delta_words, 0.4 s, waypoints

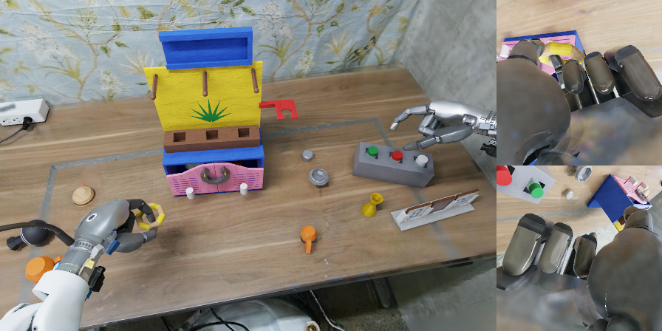R 350 557 467, -73 65 -20, 11 -18 -98, 52, tips -58 -130 237, -58 -196 238, -22 -139 139, -2 -145 134, 13 -153 127. L -205 648 299, 44 87 23, -45 -1 90, 10, tips -47 160 214, -49 182 215, -21 150 135, -3 156 126, 14 163 110. Camera 793, 0 82 58, 100 0 0

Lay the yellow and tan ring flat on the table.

R right 50 down 67 away 45 tipaway 8 cw 1 tipright 21 open 2t500499500 L left 85 down 78 near 60 ccw 4 close 10t500500500i500499500
